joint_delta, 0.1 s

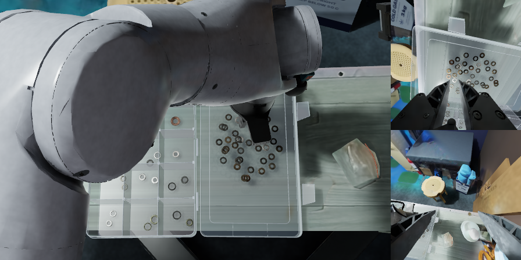R joints -35 -29 46 -121 144 49 -81, 457 -193 276, 54 9 -84, 15 -99 0, 82. L joints 162 102 -116 -76 -105 41 -22, 404 22 39, 0 15 -99, -98 -21 -3, 17. Camera 149 5 843, 28 10 -96, 3 -99 -10

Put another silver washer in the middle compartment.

L508501502505498498503499
